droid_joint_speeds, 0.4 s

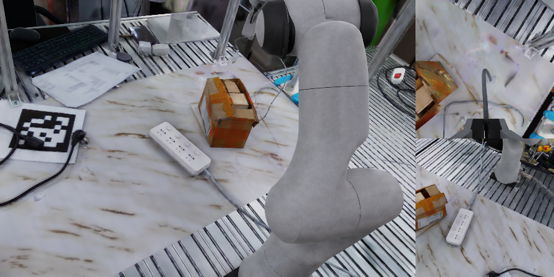R joints -16 44 -23 -73 15 114 -25, 631 -397 254, -1 -3 -100, 52 -85 2, 3. Camera -90 470 815, 47 -54 -69, -56 -79 24

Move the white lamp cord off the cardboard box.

[-0.10, 0.28, 0.03, 0.18, 0.06, 0.09, 0.06, 1.00]
